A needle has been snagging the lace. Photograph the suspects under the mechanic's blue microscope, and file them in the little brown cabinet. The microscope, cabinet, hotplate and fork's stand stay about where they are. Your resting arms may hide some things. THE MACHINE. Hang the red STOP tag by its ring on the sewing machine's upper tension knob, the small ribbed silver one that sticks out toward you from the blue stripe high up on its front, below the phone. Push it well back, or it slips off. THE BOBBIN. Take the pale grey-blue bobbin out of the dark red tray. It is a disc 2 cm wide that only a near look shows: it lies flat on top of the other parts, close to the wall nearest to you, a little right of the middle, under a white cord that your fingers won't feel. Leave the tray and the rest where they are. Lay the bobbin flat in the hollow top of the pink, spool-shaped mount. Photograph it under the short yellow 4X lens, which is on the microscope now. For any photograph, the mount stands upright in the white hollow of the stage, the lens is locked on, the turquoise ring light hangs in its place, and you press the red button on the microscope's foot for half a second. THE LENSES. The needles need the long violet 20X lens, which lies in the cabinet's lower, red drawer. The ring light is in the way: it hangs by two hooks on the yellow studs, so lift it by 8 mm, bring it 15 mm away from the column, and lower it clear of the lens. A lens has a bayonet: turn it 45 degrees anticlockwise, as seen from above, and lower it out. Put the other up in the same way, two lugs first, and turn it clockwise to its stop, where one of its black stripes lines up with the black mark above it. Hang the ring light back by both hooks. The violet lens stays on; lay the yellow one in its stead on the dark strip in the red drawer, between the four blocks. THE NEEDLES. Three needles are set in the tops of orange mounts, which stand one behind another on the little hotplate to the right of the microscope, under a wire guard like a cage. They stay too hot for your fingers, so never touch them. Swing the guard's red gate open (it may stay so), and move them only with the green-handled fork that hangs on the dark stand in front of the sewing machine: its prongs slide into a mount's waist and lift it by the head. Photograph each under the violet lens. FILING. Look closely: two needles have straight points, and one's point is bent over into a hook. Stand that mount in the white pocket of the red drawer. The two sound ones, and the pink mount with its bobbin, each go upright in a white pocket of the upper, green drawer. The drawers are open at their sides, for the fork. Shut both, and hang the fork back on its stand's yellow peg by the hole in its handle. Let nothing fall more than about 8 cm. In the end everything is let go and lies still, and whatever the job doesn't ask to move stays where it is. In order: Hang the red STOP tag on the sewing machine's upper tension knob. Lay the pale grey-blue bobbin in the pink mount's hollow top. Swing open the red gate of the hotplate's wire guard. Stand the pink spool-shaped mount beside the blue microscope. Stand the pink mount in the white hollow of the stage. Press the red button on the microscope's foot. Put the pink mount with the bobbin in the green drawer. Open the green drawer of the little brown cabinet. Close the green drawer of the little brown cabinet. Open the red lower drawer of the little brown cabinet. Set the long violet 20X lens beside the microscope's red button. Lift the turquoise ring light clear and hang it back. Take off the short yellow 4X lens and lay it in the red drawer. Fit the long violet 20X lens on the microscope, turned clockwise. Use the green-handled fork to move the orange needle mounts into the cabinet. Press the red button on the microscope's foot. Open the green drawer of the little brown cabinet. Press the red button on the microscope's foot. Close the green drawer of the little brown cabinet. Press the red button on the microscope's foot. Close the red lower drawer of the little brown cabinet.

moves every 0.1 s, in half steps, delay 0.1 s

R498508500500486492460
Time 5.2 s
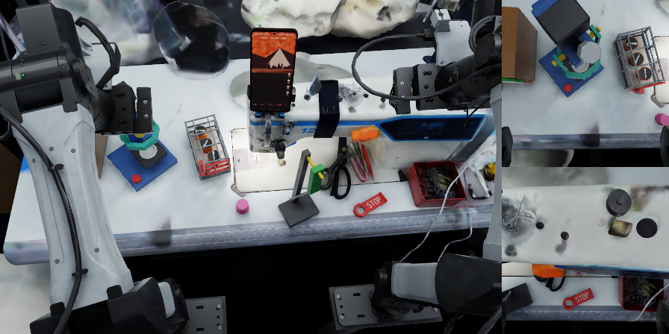C562 R571628354494587548599501511098 L446629343496588547600499508098

R498516500503472484460
R498536496499452474466
R498548492498438464486
R501562486496424456492
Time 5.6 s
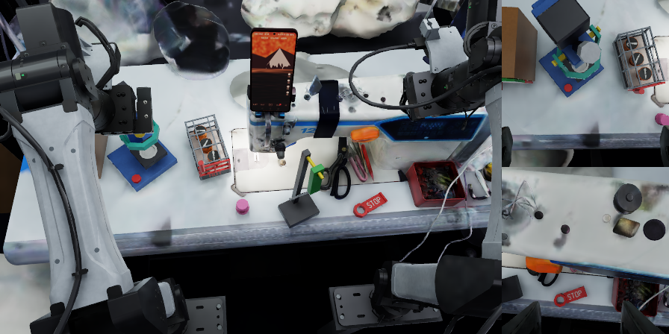C562 R571633354494589545597495524049 L446629343496588547600499508098

R499574484494412450500
R499582482493406448500
R499584484493404448500
R501584484493404448500
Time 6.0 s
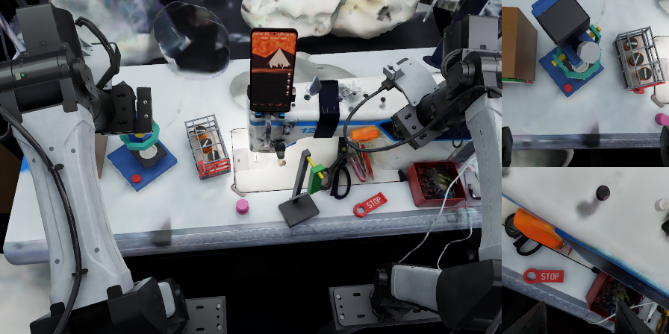C562 R570647350496593536577480560045 L446629343496588547600500508098

R503582484493404448500
R501582486493406448500
R501582488493406448500
R501582488491406447500
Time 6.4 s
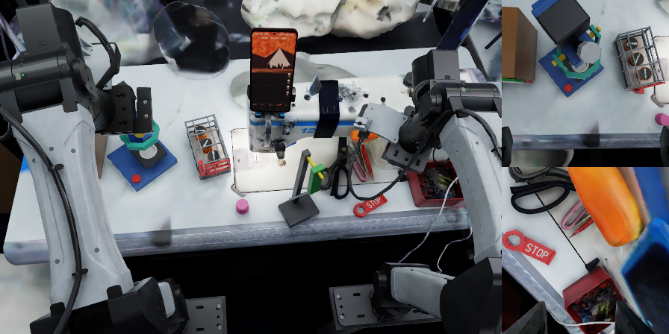C562 R569664346505596527529472591045 L446629343496588547600500508098

R502582490491406447500
R501584488488408449500
R501586486488410451500
R497578478486422459500
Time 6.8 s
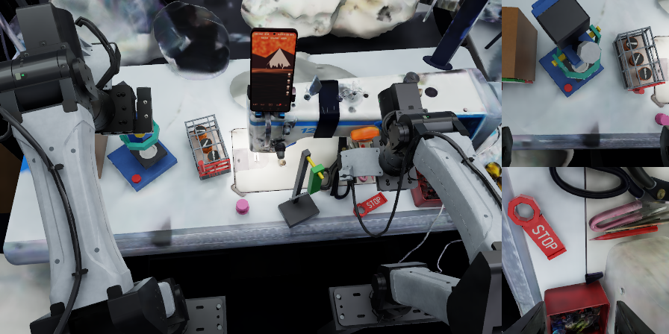C562 R567678342514596524485478597045 L446629343496588547600500508098

R495572472484434467500
R497548478487452477500
R501532482491468484500
R503516488492480490500
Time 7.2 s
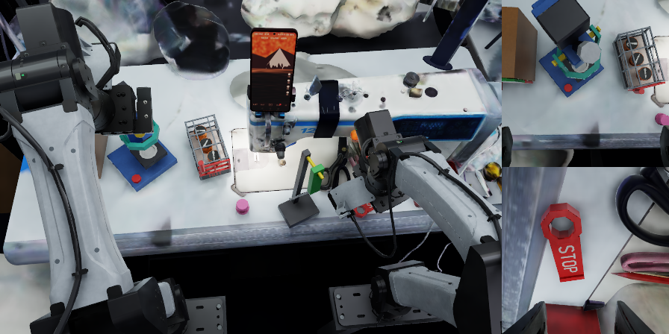C562 R566689338520595522454489588045 L446629343496588547600500508098

R502510490494488492500
R504506490494492494500
R505506488494494496500
R505508484492496496500
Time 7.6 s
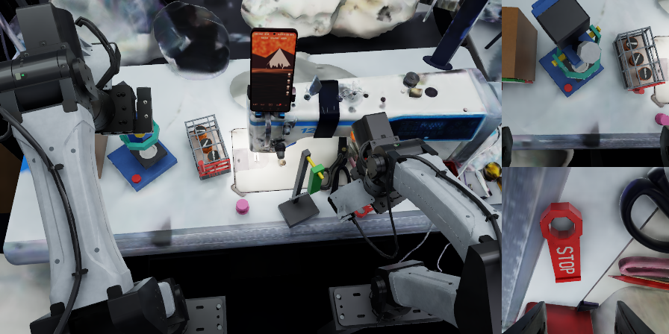C562 R566690339521595524449490585045 L446629343496588547600500508098

R505508484492496496500
R503506486492498498500
R503504488494498498500
R500504490
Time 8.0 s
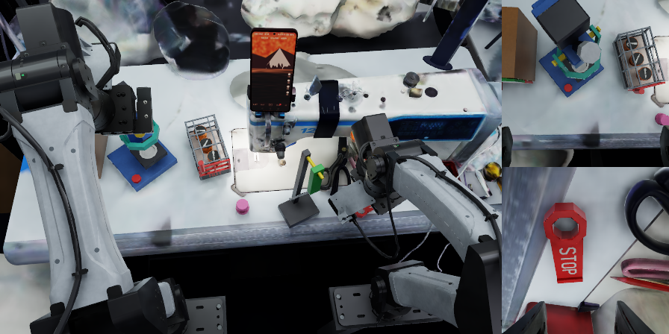C562 R566691338522595523448491585045 L446629343496588547600500508098

R500502492
R500502496
hold
hold
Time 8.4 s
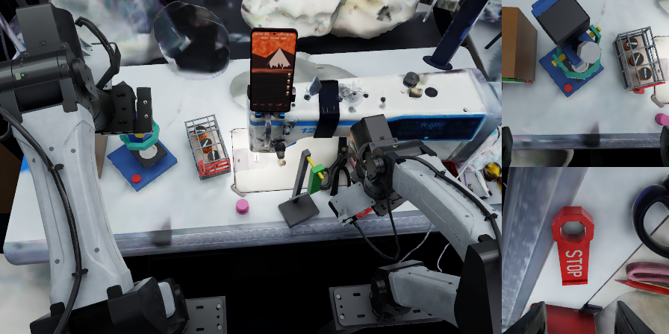C562 R566691337522595522447493585045 L446629343496588547600500508098

hold
R498508508504502502500
R495516514508502502500
R493530516510502502500
R493536520510502502500
R493540518510502502500
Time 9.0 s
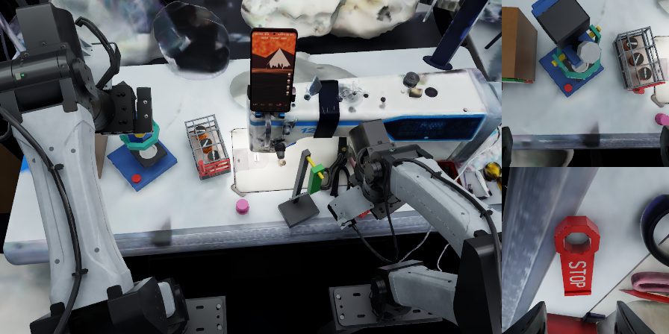C562 R566696336523595521447494584045 L446629343496588547600500508098

R493540516510502502500
R494536508506502502500
R496532504502502502500
R496516508
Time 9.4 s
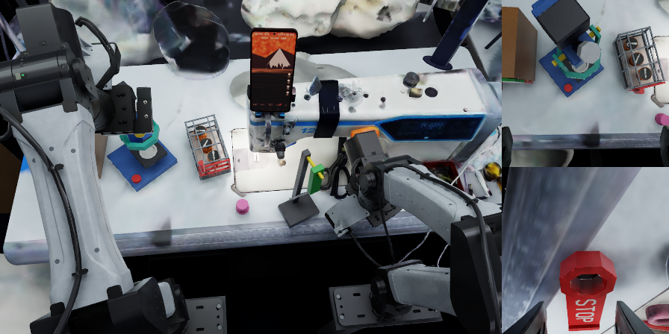C562 R566703335523595520446496584045 L446629343496588547600500508098

R496506510506502502500
R495498512508502502500
R495498512506502502500
R498498510506504502495
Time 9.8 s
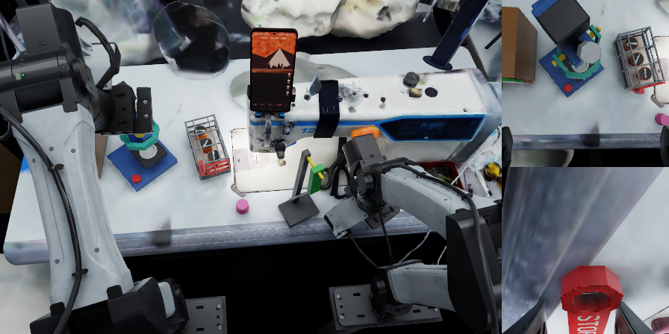C562 R566704335523595520446496584045 L446629343496588547600500508098

R498496510506504502495
R498496510506502502492
R498498506504502502492
R498498504502502500495
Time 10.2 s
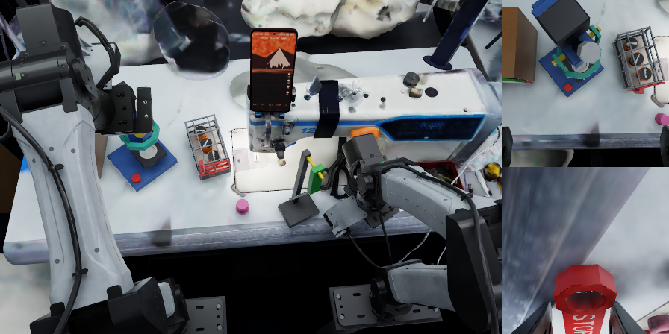C562 R566704336523595521447494584037 L446629343496588547600500508098

hold
hold
hold
hold
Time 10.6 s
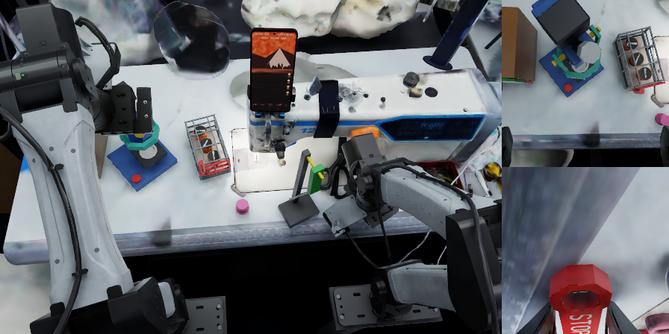C562 R565704336523595522448493585034 L446629343496588547600500508098

R500498500500498500495
R500498500500498500495
hold
hold
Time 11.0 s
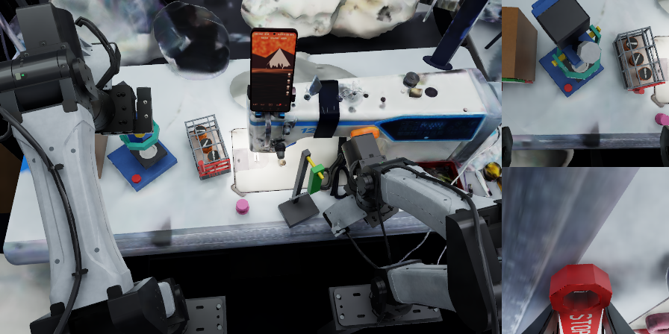C562 R565704336523595522448493585029 L446629343496588547600500508098

hold
hold
R500500500500500500495
R500500500500500500495
R500500500500500500492
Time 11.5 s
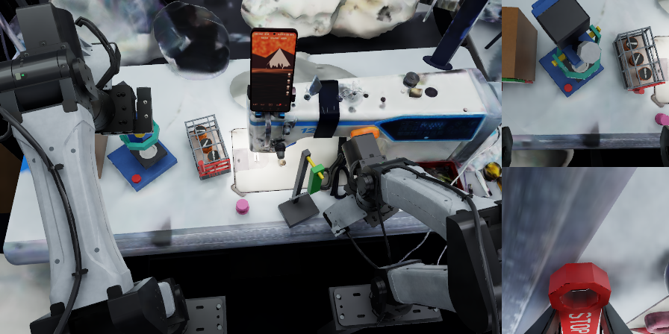C562 R565704336523595522448493585027 L446629343496588547600500508098

R500500500500500500492
R500500500500500500495
R500500500500500500495
R500500500500500500506
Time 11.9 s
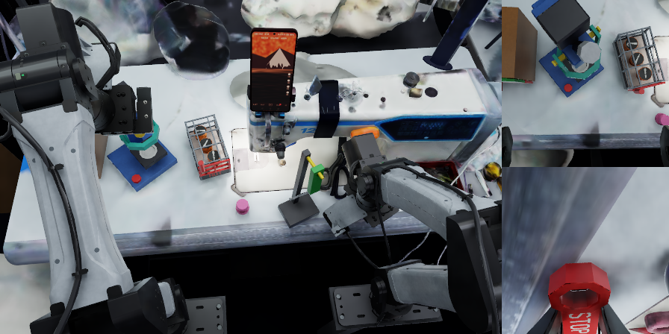C562 R565704336523595522448493585025 L446629343496588547600500508098

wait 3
R503482484492502502500
R503466470484504503500
R496432456481514511500
R489410445479524519500
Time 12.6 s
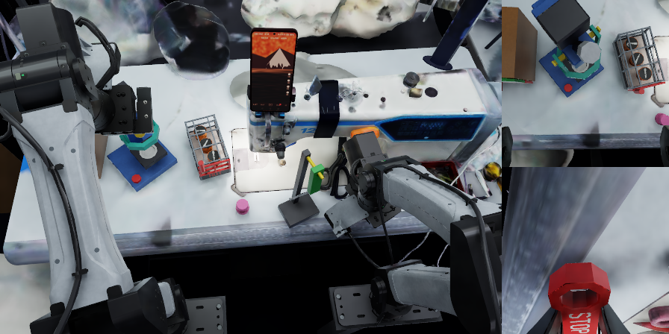C562 R566700334523595519448495585025 L446629343496588547600500508098

R473388433480548537500
R460378420480568551500
R448376417479582563500
R442380417481586569500
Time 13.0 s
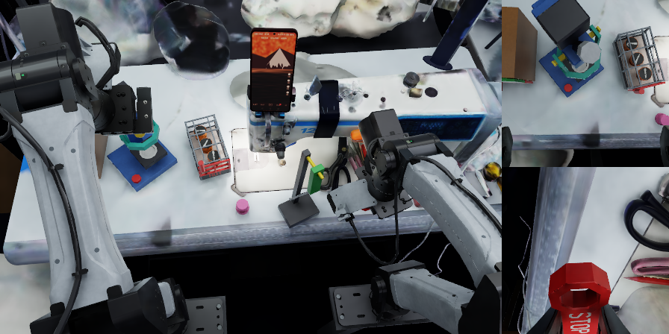C562 R562681331509598516467488594025 L446629343496588547600500508098

R440384421479588571500
R438384425481588571500
R439382443487590571500
R440380457493592572500
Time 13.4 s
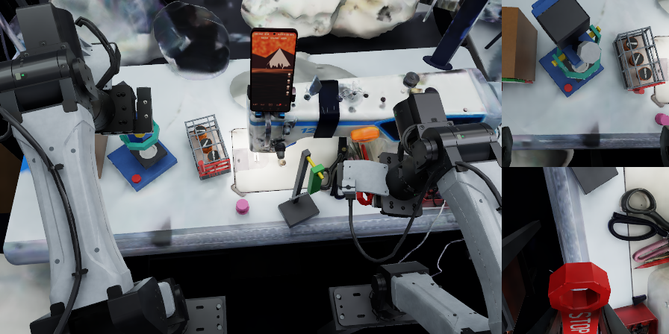C562 R555658322481596518517485597025 L446629343496588547600500508098

R445400475499590564500
R450420490503588556500
R456442502508580546500
R459448516514574541500
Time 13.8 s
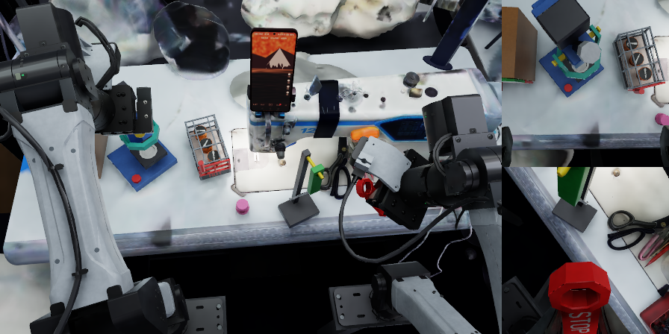C562 R549645316467589532555491583025 L446629343496588547600500508098

R465452530520572535500
R470456539525572531500
R468462543527572531500
R466468546526572533500
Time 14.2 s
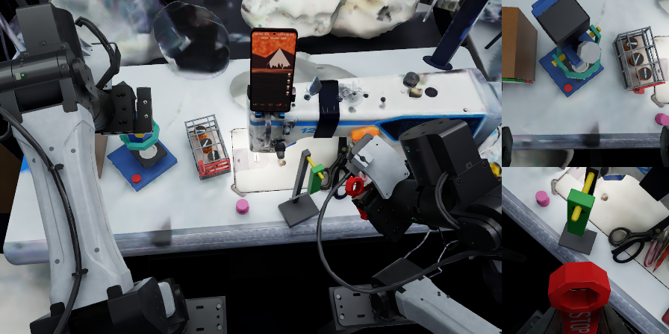C562 R543640314465581546571491570025 L446629343496588547600500508098

R458470546530574537500
R450466544532574542500
R434468539534574546500
R424470538536576550500
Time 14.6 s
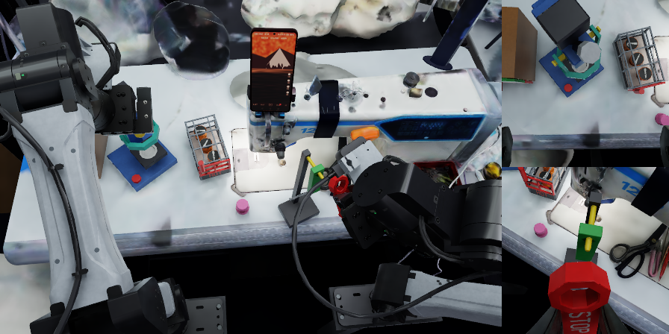C562 R536639315467573559582492557025 L446629343496588547600500508098

R418484544542584552500
R416496550545588554500
R431518567550592548500
R442534575552592543500
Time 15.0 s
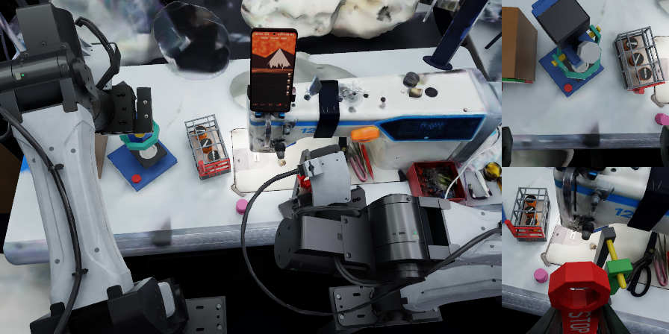C562 R522642318483559579596494526025 L446629343496588547600500508098

R464554584551586532500
R480562589549578524500
R486554583541560518500
R486544577533544516500
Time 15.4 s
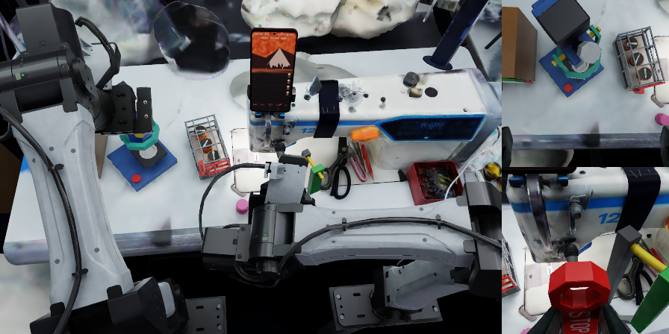C562 R516658330521540589598495479025 L446629343496588547600500508098

R486514575525524515500
R488496578519512513500
R499488564516506507500
R514490549512504499500
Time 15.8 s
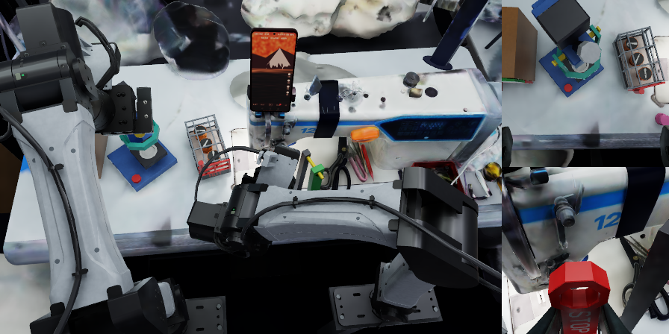C562 R515662341530537588594502467025 L446629343496588547600500508098

R513490529510500496500
R509488518510500496500
R501486512510500498500
R504486510510502498500
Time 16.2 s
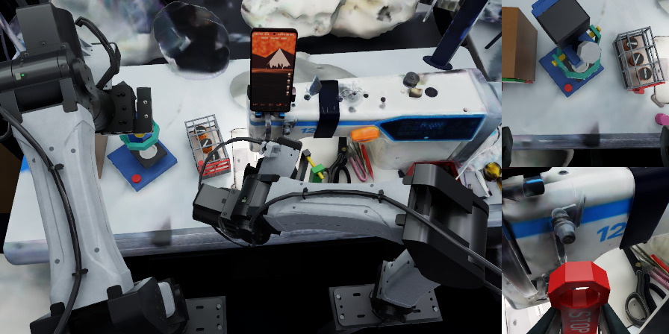C562 R516662343530536588595501468025 L446629343496588547600500508098

R506486510510502498500
R506486510510502498500
R506488508510502498500
R504492504506502500500
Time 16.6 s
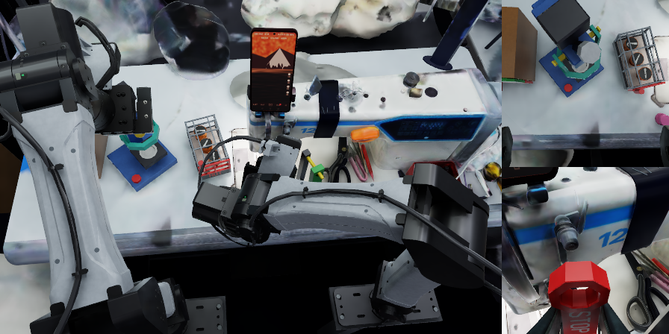C562 R516661344531533589594501467025 L446629343496588547600500508098

R502496502
hold
hold
hold
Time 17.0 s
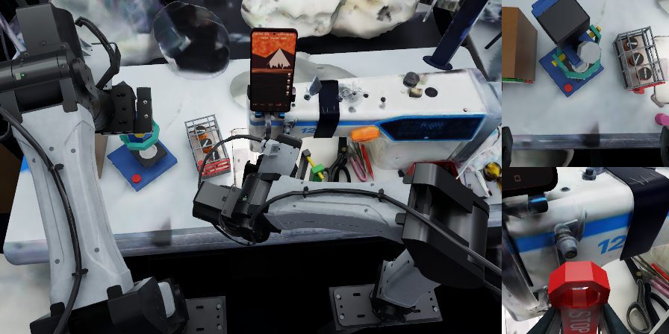C562 R517660345531532590594501467025 L446629343496588547600500508098

hold
R500500506500504500500
R499498514502508498500
R501498518502510498500
R501498520500510498500
R499500512500506496500
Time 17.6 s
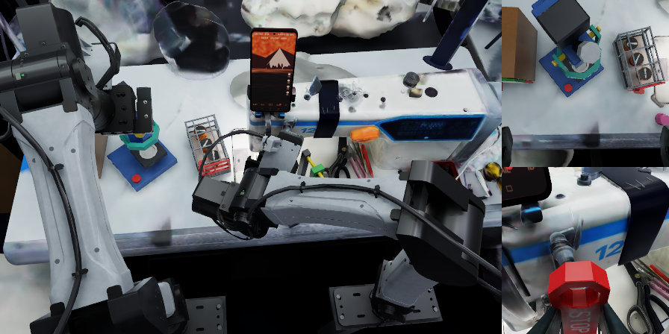C562 R517660346534531589593502463025 L446629343496588547600500508098

R498500508
R494502504
R494502502
R494502502
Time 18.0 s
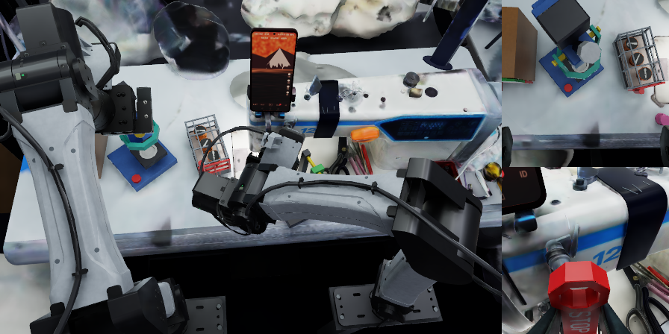C562 R518660347536531588592502461025 L446629343496588547600500508098

R494502502
R494502502
R496502502
hold
